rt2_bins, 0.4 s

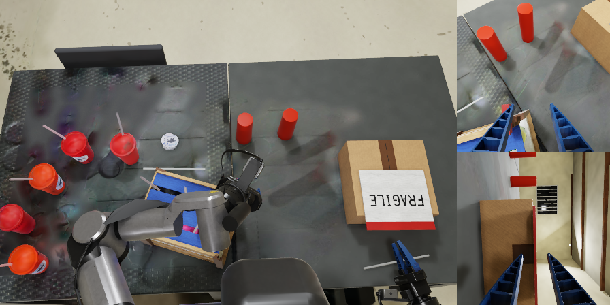R 244 -468 122, 97 25 0, 0 0 100, 35. L 404 -32 247, 53 -35 -77, -55 -83 0, 48. Camera 67 30 1308, 38 -1 -92, -3 -100 -1

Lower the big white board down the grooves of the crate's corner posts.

0 141 131 128 127 128 128 169 128 128 128 128 128 128 130
